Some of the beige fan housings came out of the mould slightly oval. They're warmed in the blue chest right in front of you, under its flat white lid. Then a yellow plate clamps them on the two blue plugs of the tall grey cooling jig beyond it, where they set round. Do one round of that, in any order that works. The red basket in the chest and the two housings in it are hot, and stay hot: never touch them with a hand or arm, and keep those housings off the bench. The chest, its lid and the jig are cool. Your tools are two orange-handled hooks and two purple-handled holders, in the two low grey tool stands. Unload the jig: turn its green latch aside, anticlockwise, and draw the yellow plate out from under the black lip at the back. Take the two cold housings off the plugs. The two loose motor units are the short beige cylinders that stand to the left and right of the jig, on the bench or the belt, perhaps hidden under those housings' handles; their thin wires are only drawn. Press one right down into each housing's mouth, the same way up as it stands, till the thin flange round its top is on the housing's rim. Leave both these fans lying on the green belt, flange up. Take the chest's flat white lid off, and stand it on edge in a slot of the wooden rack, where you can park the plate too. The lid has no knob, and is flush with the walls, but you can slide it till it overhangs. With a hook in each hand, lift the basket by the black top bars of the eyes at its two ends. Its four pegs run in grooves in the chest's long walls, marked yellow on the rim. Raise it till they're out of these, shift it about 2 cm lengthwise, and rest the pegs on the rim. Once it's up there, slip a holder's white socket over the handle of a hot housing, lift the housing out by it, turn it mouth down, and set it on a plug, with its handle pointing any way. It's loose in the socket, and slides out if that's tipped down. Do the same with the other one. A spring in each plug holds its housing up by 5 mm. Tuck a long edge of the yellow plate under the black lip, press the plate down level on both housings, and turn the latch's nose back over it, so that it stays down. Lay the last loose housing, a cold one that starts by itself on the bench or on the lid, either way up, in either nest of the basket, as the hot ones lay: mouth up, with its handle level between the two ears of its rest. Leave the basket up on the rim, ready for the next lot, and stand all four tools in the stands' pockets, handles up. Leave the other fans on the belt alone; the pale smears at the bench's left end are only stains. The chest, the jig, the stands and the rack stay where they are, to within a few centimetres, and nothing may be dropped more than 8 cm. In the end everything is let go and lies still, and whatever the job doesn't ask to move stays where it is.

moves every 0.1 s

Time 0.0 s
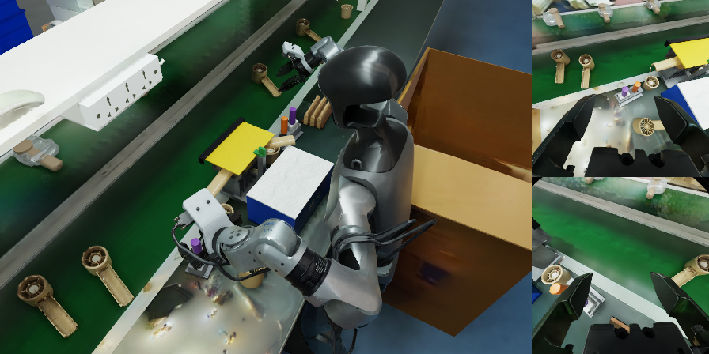C548 R513666499421561494496505600082e565639458 L469645346448561560574497567082e534625304

R493499499507496502460 L503503508504506504460
R486498497513491503460 L505506517508511509460
R481495496518488505464 L507508523509516512463
R480494496519488506483 L508509526509518512482
